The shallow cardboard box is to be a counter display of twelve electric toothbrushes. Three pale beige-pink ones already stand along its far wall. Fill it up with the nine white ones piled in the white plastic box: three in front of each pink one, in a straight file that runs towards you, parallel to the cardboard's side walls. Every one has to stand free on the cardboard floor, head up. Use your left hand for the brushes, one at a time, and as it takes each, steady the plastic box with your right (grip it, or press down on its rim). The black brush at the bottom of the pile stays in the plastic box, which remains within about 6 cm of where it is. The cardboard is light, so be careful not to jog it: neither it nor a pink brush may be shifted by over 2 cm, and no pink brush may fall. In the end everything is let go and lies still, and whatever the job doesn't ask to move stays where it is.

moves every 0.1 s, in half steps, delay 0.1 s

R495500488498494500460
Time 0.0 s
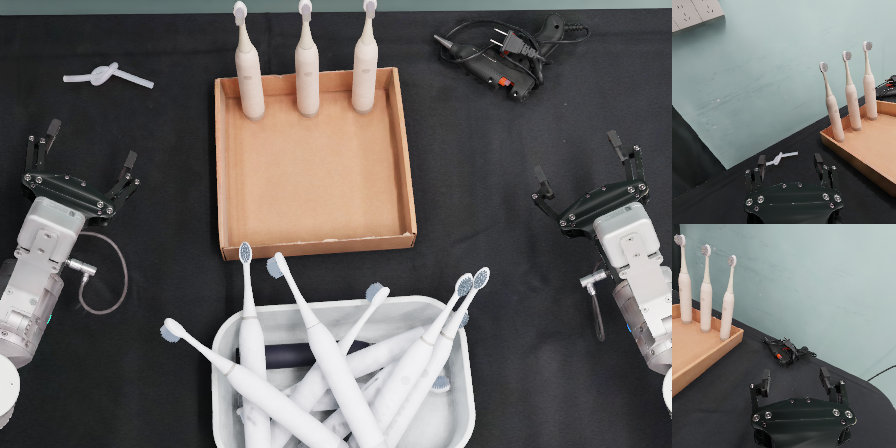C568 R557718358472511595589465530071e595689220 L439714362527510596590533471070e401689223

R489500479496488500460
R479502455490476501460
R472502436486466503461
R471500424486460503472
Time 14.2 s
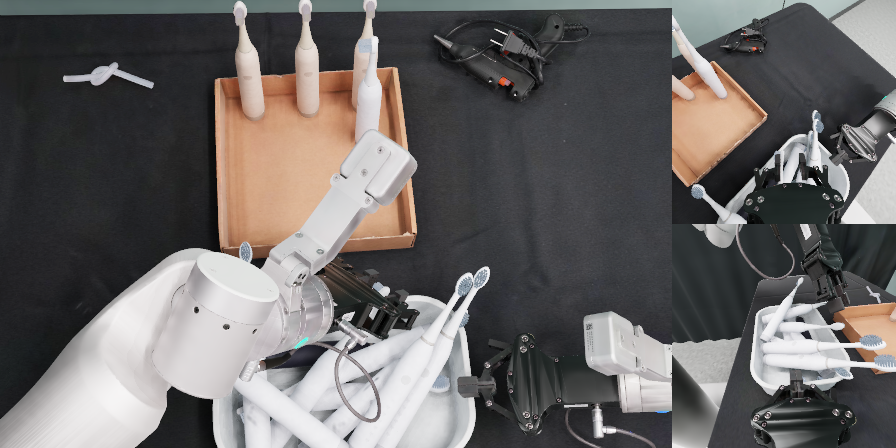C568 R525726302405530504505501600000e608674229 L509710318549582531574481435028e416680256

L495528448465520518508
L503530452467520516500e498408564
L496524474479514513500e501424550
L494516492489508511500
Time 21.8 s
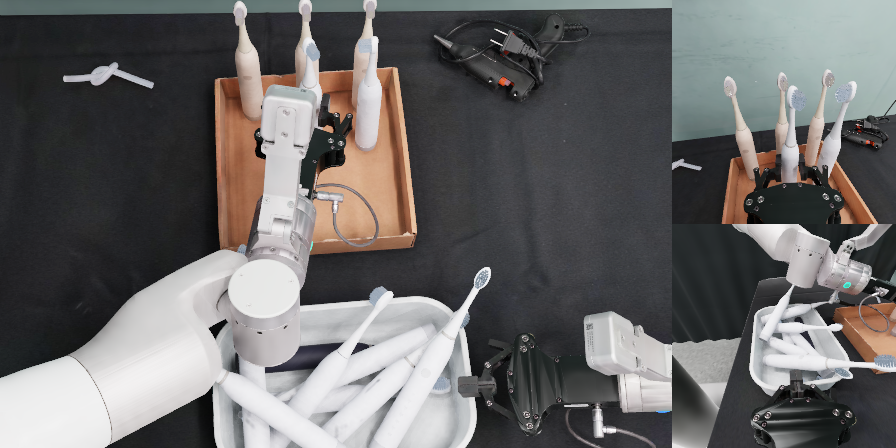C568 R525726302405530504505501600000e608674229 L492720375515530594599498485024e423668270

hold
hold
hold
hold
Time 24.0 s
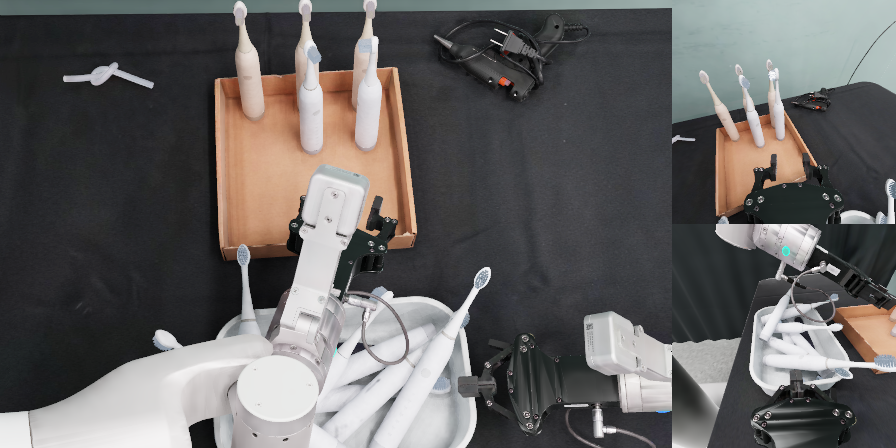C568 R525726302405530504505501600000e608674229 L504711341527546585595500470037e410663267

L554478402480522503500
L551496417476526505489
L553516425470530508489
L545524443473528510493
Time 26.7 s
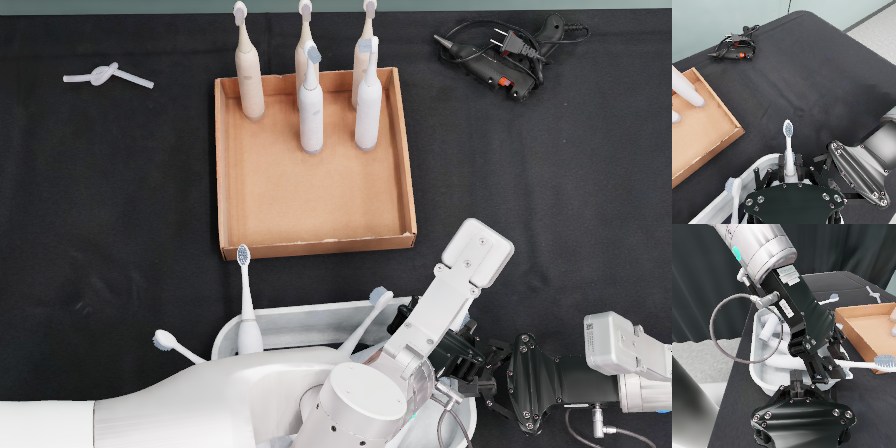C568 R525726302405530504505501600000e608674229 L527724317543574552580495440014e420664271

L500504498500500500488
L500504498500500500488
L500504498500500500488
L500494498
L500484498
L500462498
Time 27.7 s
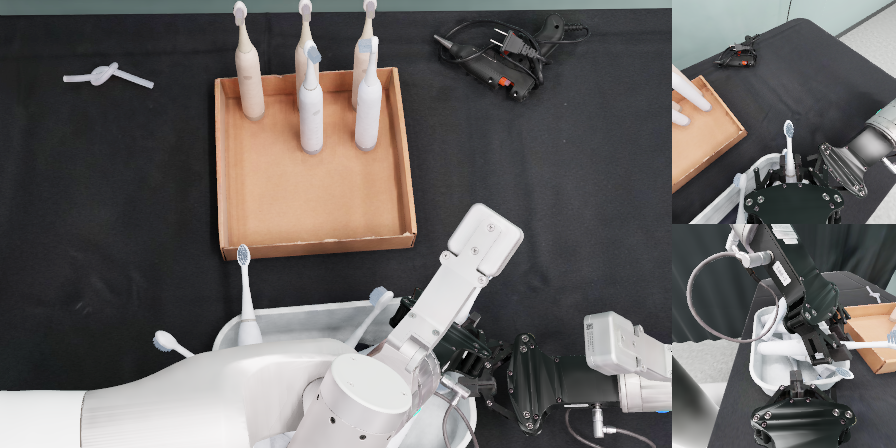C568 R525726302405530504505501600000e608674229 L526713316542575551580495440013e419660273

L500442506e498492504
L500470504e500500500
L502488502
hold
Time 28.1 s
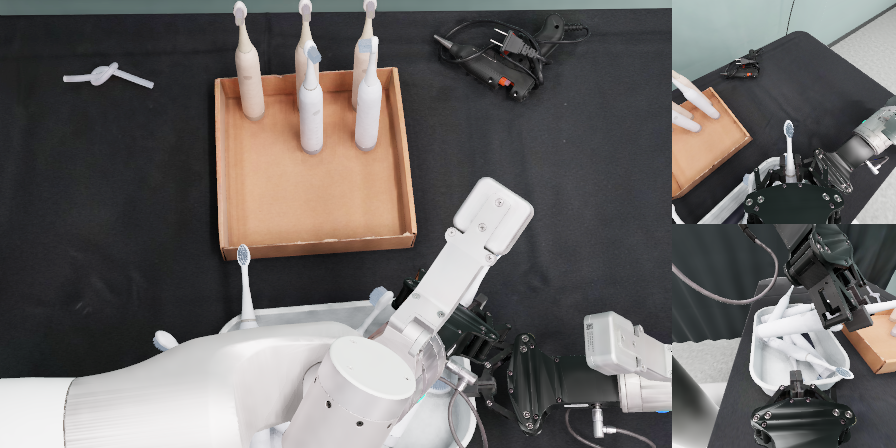C568 R525726302405530504505501600000e608674229 L527704317543574552580496440013e419658274

hold
L491490511504500496490
L481482521508500494490
L455470545517498489490
L442456560525498484490
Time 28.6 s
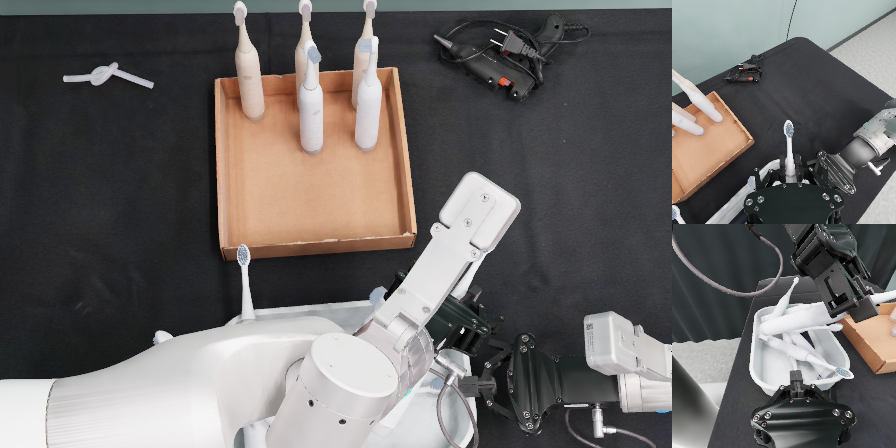C568 R525726302405530504505501600000e608674229 L524702320546570555579495439013e414657272

L426452571529498482490
L425448575531498480490
L419450575529496480490
L420452573529498480490
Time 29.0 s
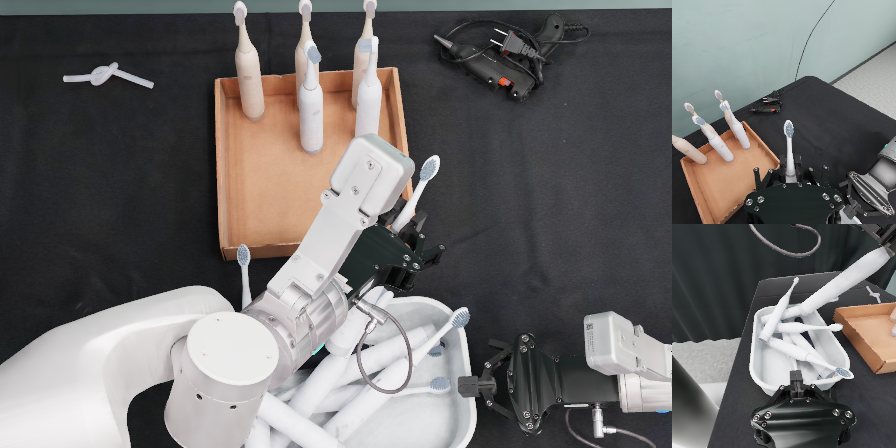C568 R525726302405530504505501600000e608674229 L512691334555549568579497439013e400655265

L421464575529498482490
L419480579527496482490
L425510579523496485490e482522469
L427534579521496487490e499534480
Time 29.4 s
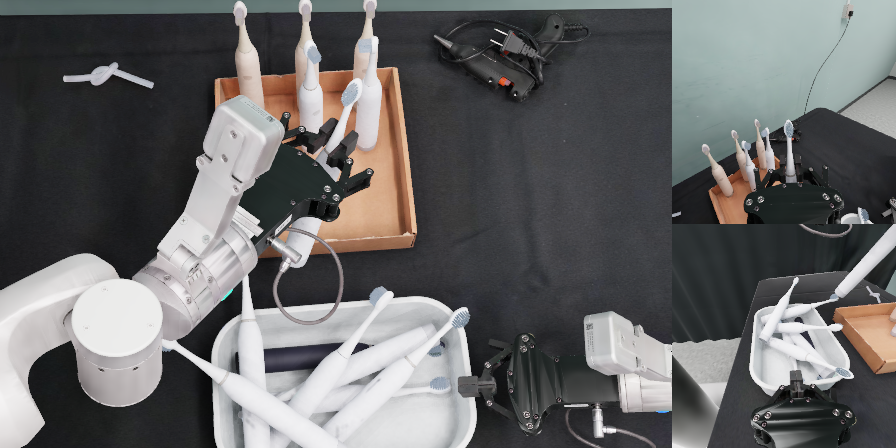C568 R525726302405530504505501600000e608674229 L498683349561525575578498438013e391654258

L429550579521496485490
L433552580521496485490
L441556576521496487490
L444554572523496487490
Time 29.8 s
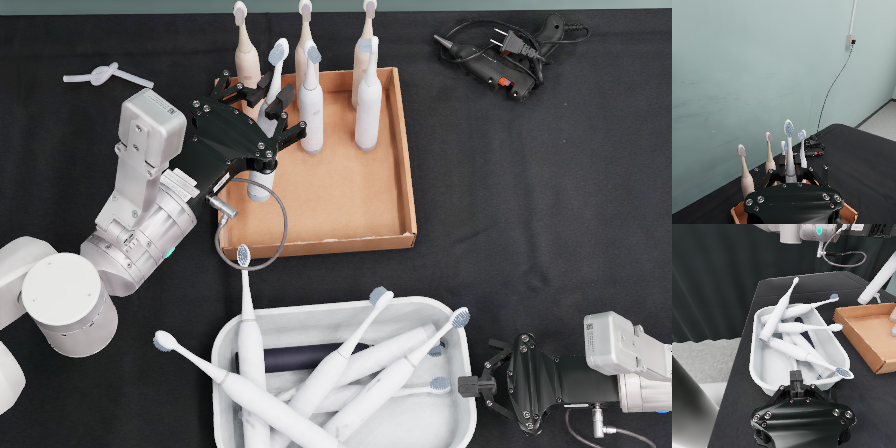C568 R525726302405530504505501600000e608674229 L485691365562505579579499438013e394662256

L461558553523496485490
L476560538523496485490
L493550518517498489490
L497536510512498493490
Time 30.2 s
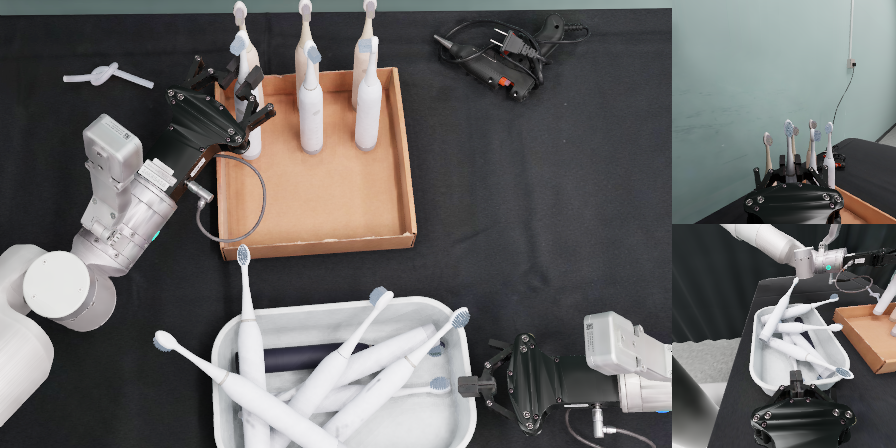C568 R525726302405530504505501600000e608674229 L478701374560484578579501439013e408672259

L498516506506498496490
L498506504
hold
L498496500
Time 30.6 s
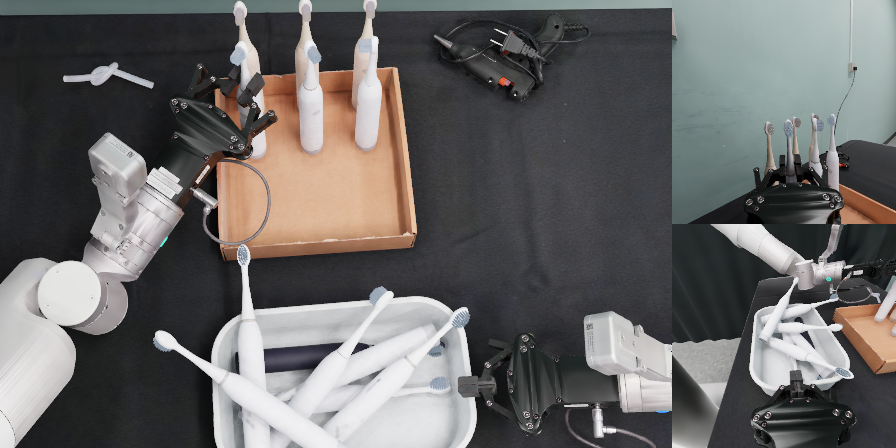C568 R525726302405530504505501600000e608674229 L478704375559480578580501440013e415676260

hold
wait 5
L500504502
L500508504504500500490
L500512504
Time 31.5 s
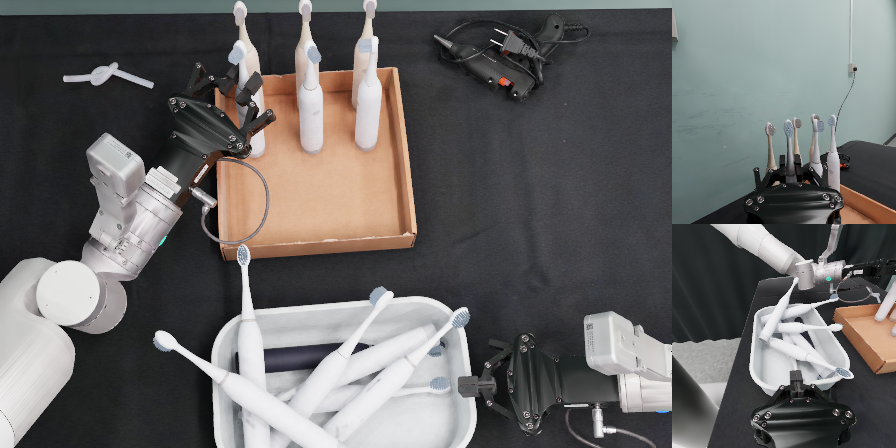C568 R525726302405530504505501600000e608674229 L478704375559479578580502440013e415676260

L502516502
L500514500
L502514500
L502514500
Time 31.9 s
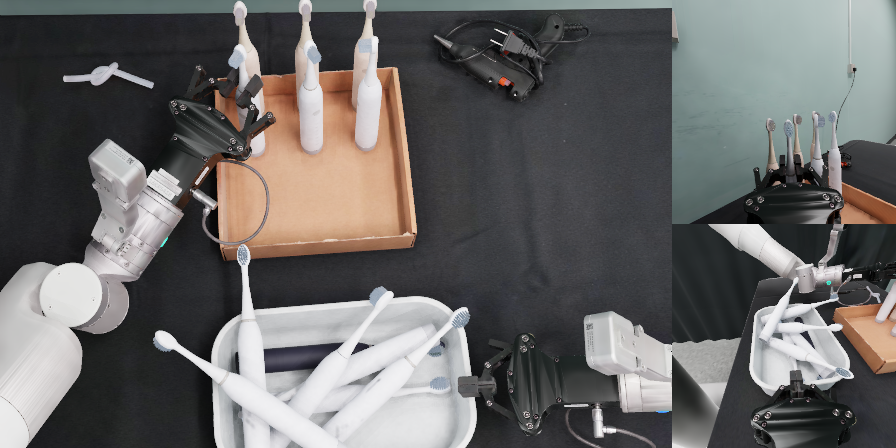C568 R525726302405530504505501600000e608674229 L478706375559478578580502440013e419677261

L502518500
L500500500500500500490
hold
hold
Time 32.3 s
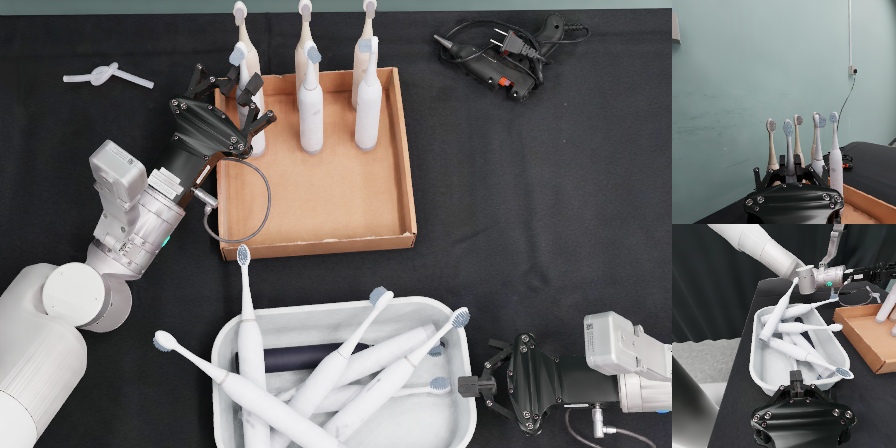C568 R525726302405530504505501600000e608674229 L478706376558476578580502440013e420677261

L502504500
L502504500
hold
hold
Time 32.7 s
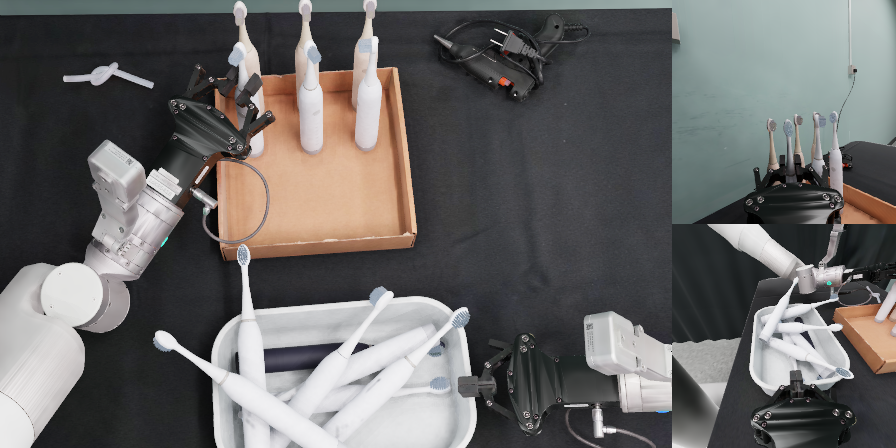C568 R525726302405530504505501600000e608674229 L478706376559477578580502440013e420677261

hold
L502502500500500500515
L502502500500500500515
L500502500500500500512
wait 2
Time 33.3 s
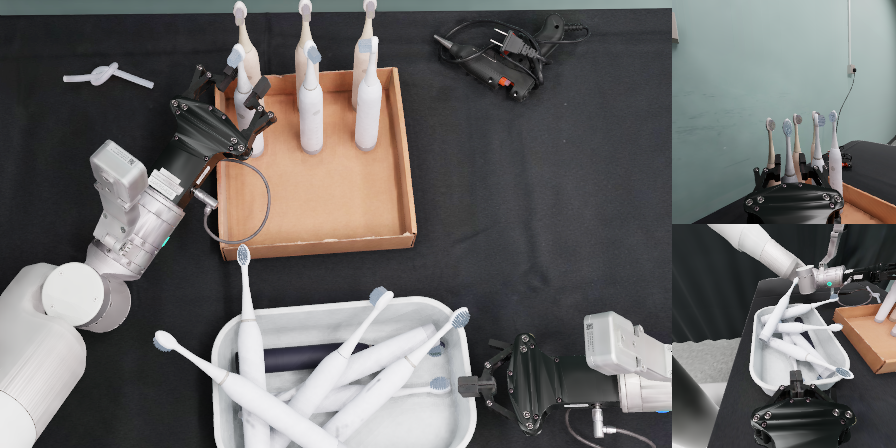C568 R525726302405530504505501600000e608674229 L478706376559477578580502440026e420677261

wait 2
L494496492
L489492485
L476490463496500498500
L467488446490500497500
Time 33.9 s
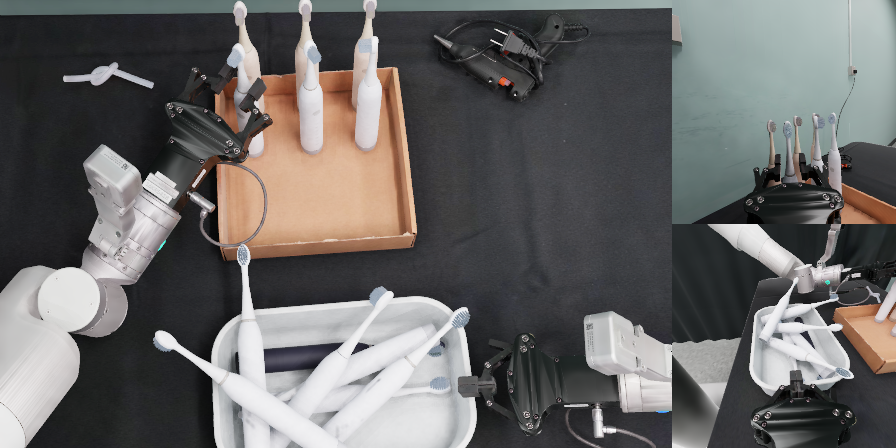C568 R525726302405530504505501600000e608674229 L476705373558477578580501441026e415676259

L459488422473500492500
L460488404459500487500
L461486388449500483500
L461486382443498482500
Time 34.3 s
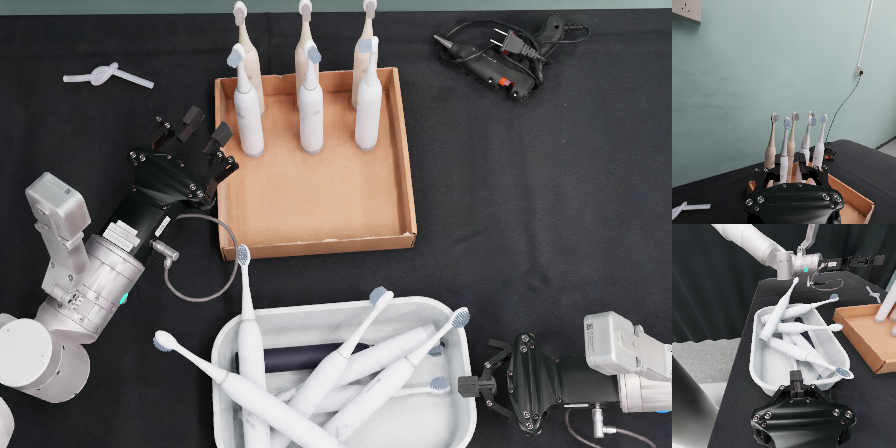C568 R525726302405530504505501600000e608674229 L468703358555491583581481444026e392669247

L459482382443498480500e408424404
L461480382443498480500e424418407
L463486384441498480500
L465488386441498482500
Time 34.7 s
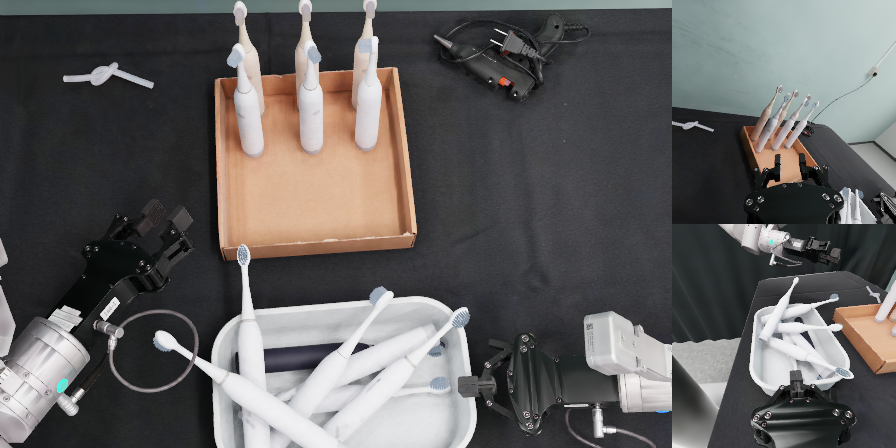C568 R525726302405530504505501600000e608674229 L460701335554520582576447463026e375654229

L479504391443496482500
L493520396443496482500
L510538399441498482500
L514544409443498482500
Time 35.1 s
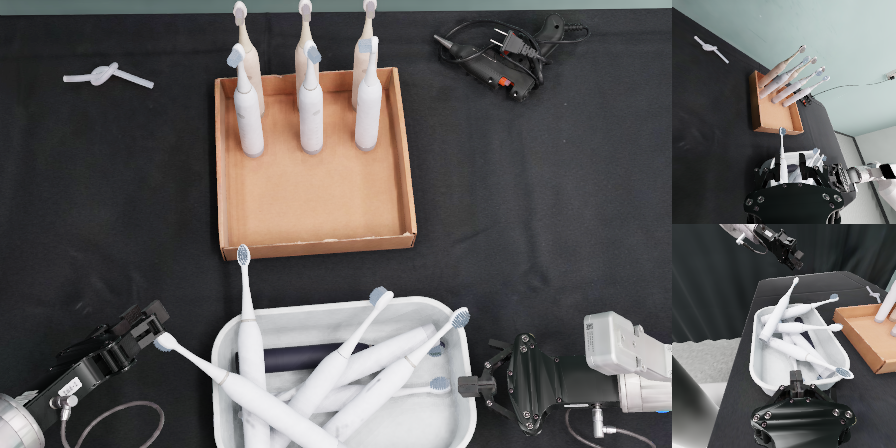C568 R525726302405530504505501600000e608674229 L457705312557546568567426494026e368639218

L524544438451498483500
L528544466457498487500
L526530494473500492500
L519514513488500495500
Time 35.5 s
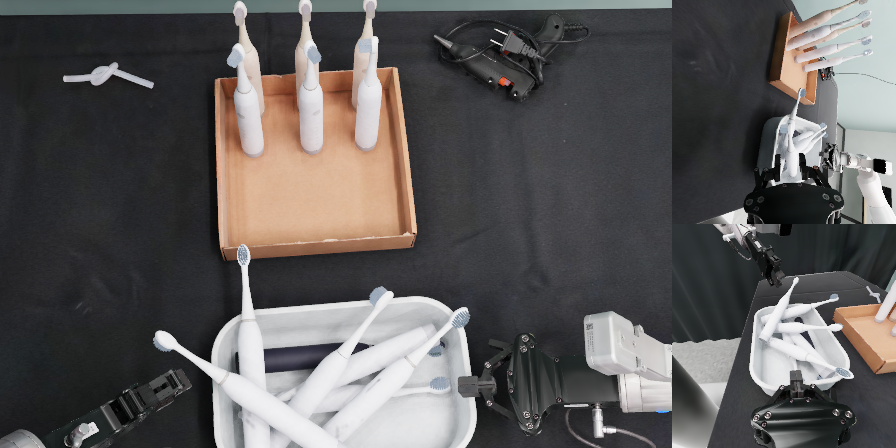C568 R525726302405530504505501600000e608674229 L462714301562560551558422523026e368638218

L511504511494500496500
L504500506
hold
hold
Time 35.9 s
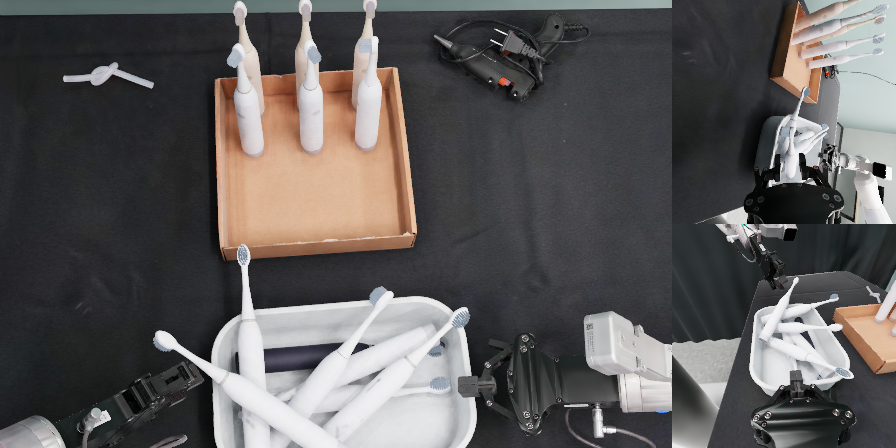C568 R525726302405530504505501600000e608674229 L463716302563561548556421526026e369642220

hold
L504500506
L509502511
L515508517
L519512521502502498500
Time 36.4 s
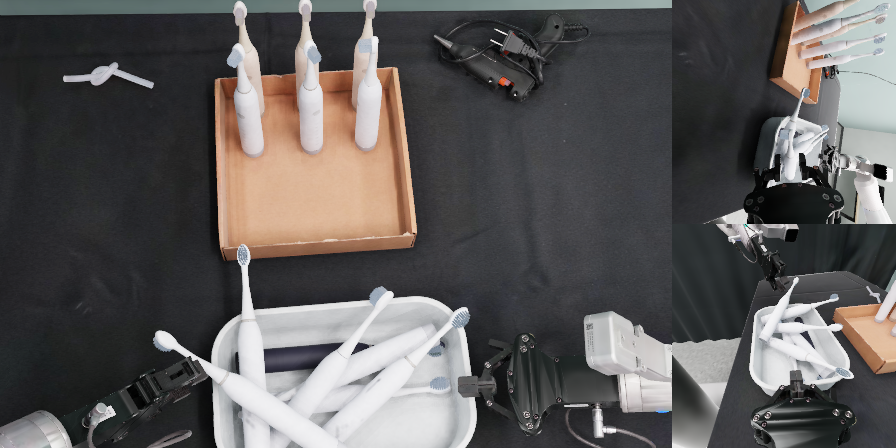C568 R525726302405530504505501600000e608674229 L465716303563561548556422526026e370643221

L521514521
L519516517
L515514511
L511510509
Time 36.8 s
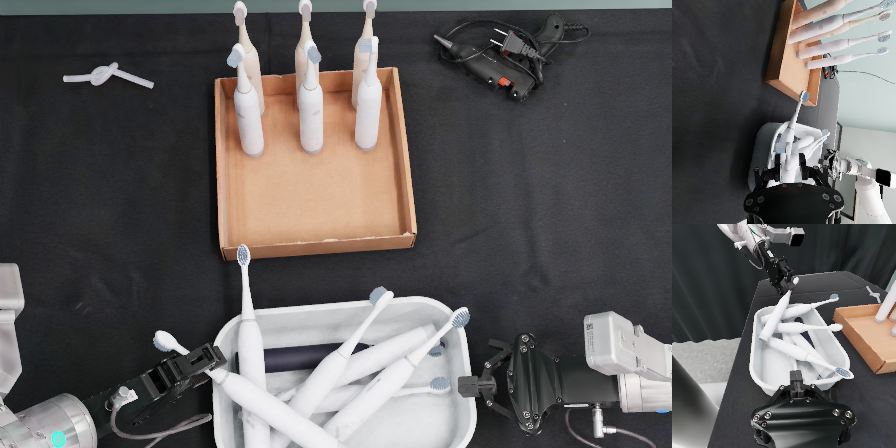C568 R525726302405530504505501600000e608674229 L469719307564560547556421525026e371648225

L504506504500500500473
L500502502500500500473
L498502500500500500484e502508494
L500502500500500500489e502508494
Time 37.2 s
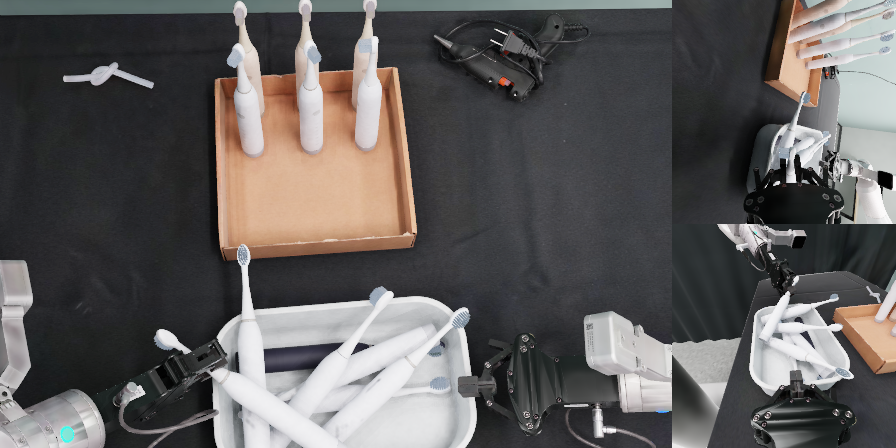C568 R525726302405530504505501600000e608674229 L469720308564560547555421525011e372650226

L500502498500500500489
L500500500500500500489
L500488500
L500476500
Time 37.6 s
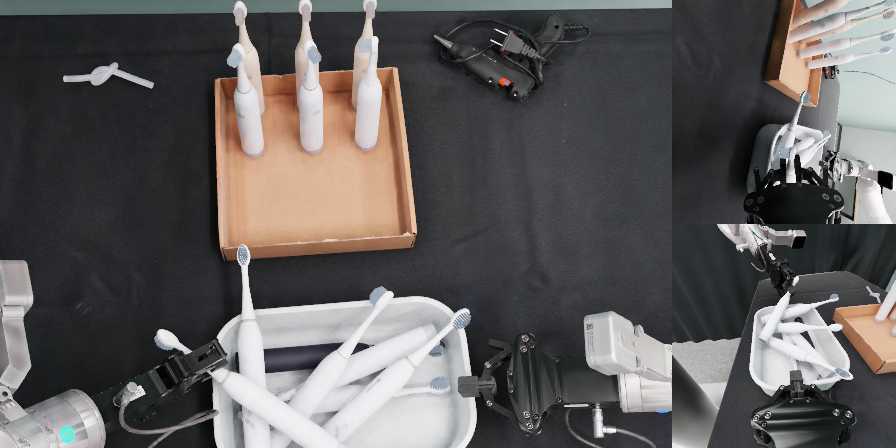C568 R525726302405530504505501600000e608674229 L469720308564560547555421526011e372650226

L500450500
L500434502
L500434502
L502444502
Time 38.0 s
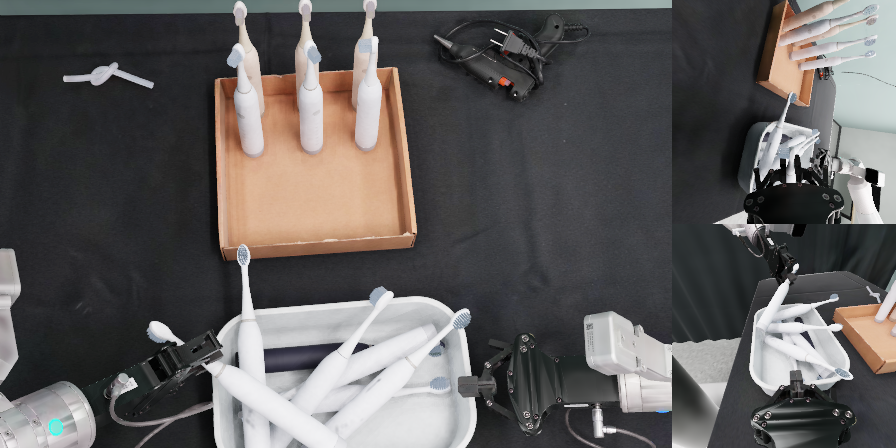C568 R525726302405530504505501600000e608674229 L469711308564561547555421526011e371647224

L502468500
L502486502
hold
hold
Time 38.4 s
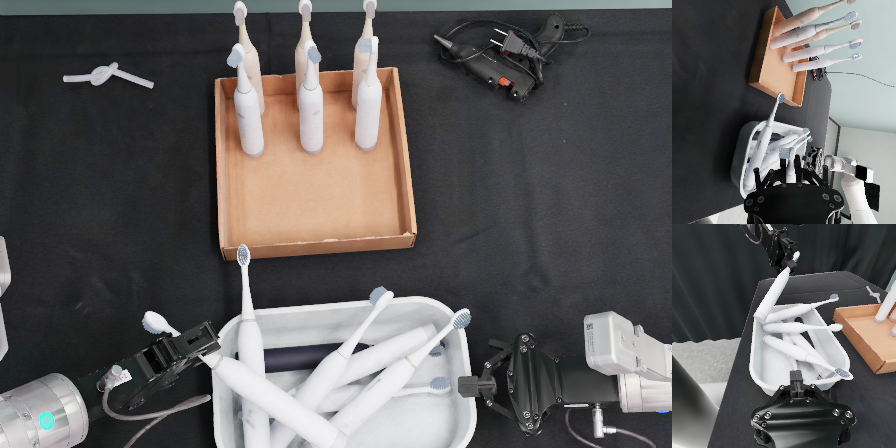C568 R525726302405530504505501600000e608674229 L469706308564560548555421526011e371645224

L503488514504500504490
L508480528507502510490
L518460561513502517490
L521446587519502523490
L530432600526504524490
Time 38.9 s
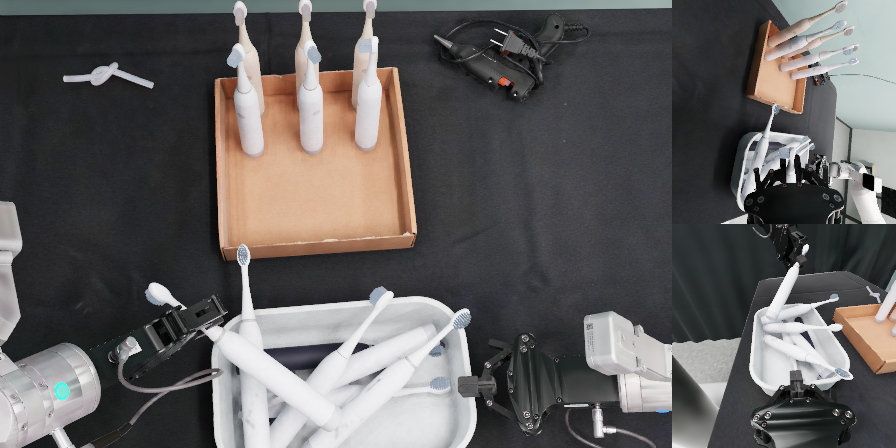C568 R525726302405530504505501600000e608674229 L470702316558565550564426521011e373649230

L532432602526504526490e555552585
L548446597526506530490e572554592
L562464590526506530490
L579490577526506532490
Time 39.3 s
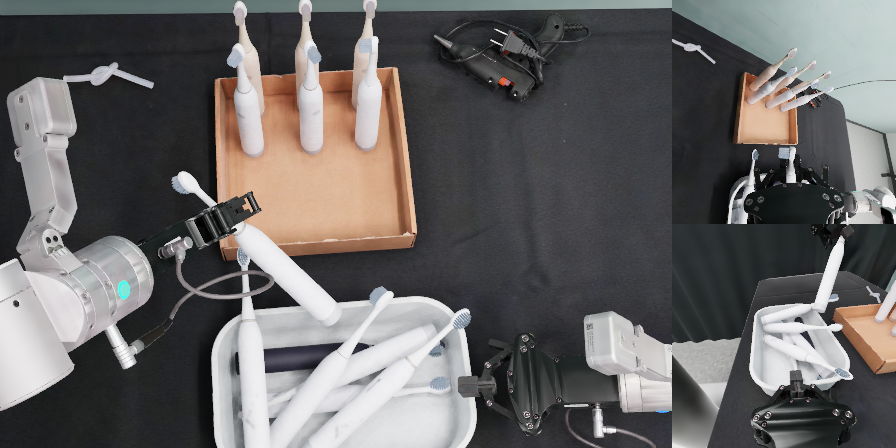C568 R525726302405530504505501600000e608674229 L477692336544566561580441507011e385658247

L589508571528506536490
L596518566526508538490
L596518566527506540490
L590522564526506538490
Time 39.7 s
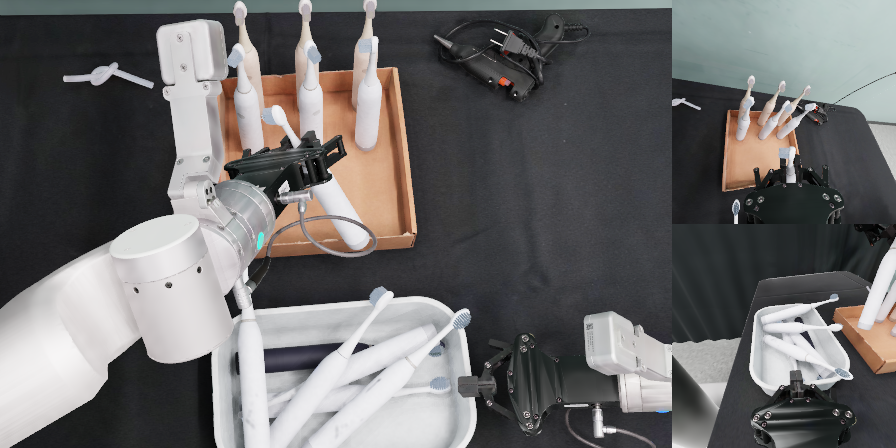C568 R525726302405530504505501600000e608674229 L493693352528562573594466494011e404661265

L586526559526508536490
L559540546522506533490
L540550534518504527490
L515544519509500517490
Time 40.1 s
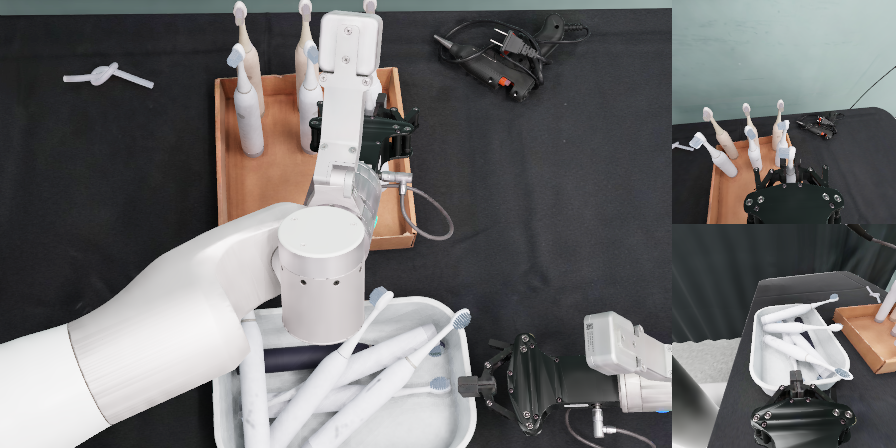C568 R525726302405530504505501600000e608674229 L507699363516553583599492485011e423661274

L506534508505500510490
L502518502
L502510498
hold
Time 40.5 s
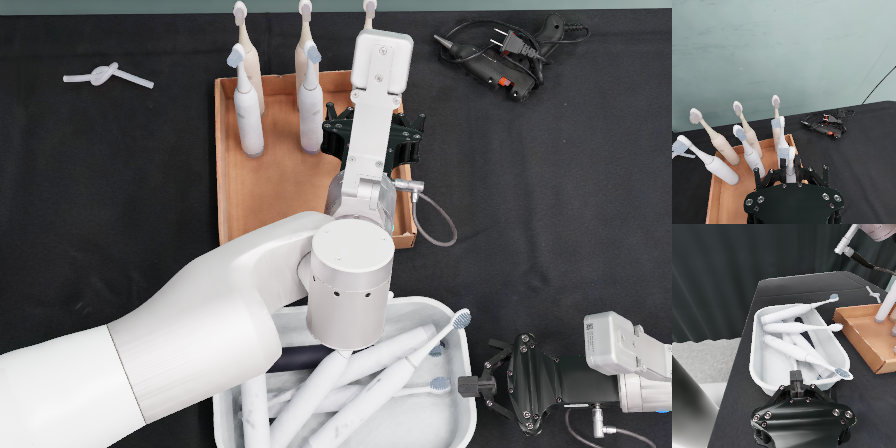C568 R525726302405530504505501600000e608674229 L508704365513551585599500485011e428662274

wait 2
L502504496
L502508494500500502490
L502510494
L502512496
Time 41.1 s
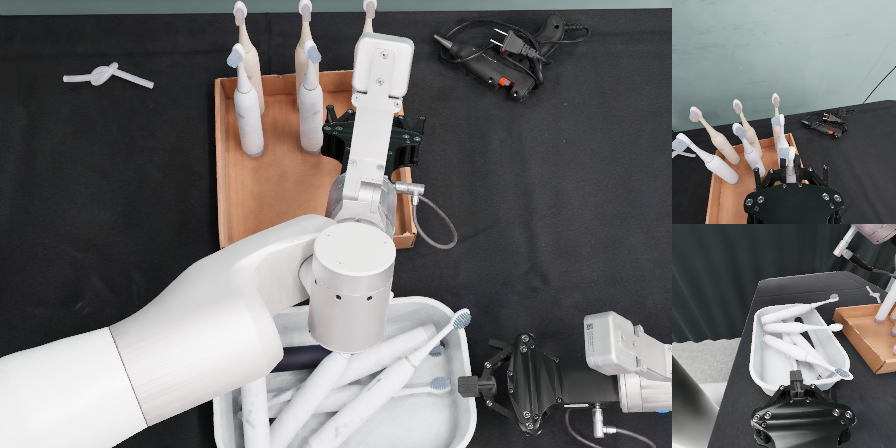C568 R525726302405530504505501600000e608674229 L508705365513551585599500485011e428662274

L500514498
L500516500
L502514498
L500518496
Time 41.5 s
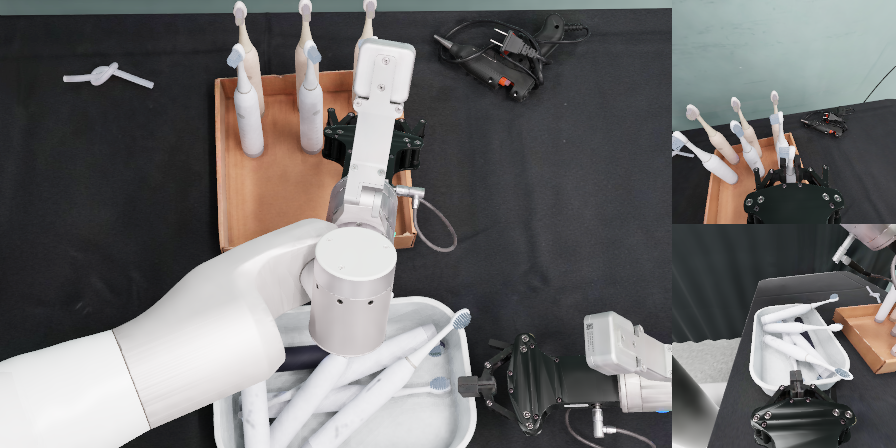C568 R525726302405530504505501600000e608674229 L508706365513550586599501485011e428663274

L500500500500500500490
hold
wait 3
L500502500500500500515
L500502500500500500515
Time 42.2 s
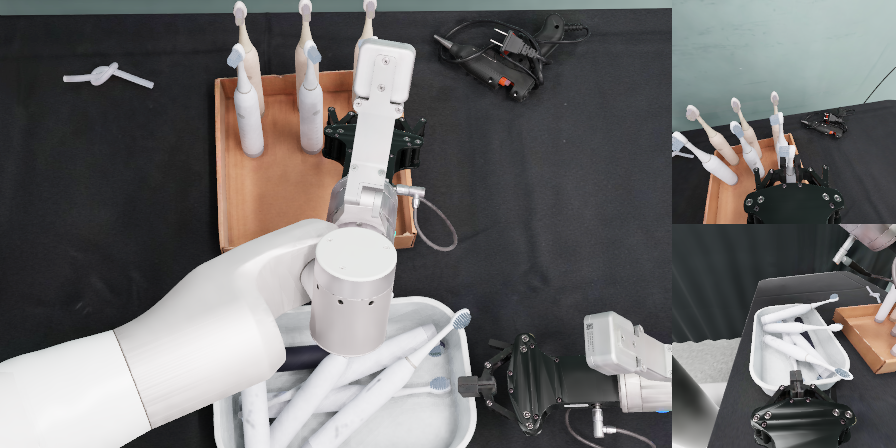C568 R525726302405530504505501600000e608674229 L508706365513550586599501485012e429663274

L500502500500500500512
hold
hold
hold
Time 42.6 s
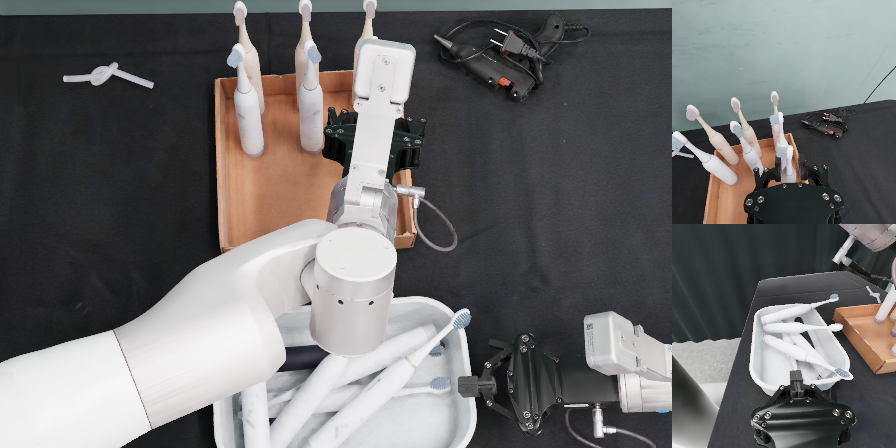C568 R525726302405530504505501600000e608674229 L508707365513550586599501485025e428663274

hold
L499496492
L499490482
L492482464498500498500
L487476453
L470484440487504489500
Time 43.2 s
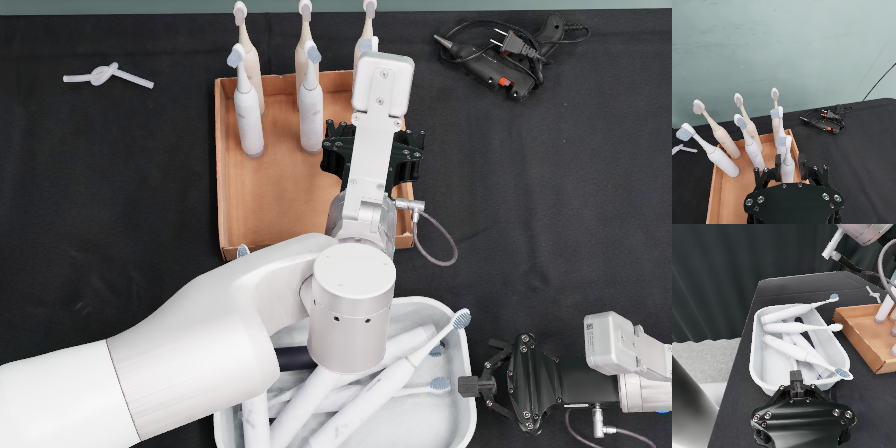C568 R525726302405530504505501600000e608674229 L507704360513550585599500485025e424663273

L455494429477506479500
L427506428466504472500
L421514423460506466500
L411524429462504468500
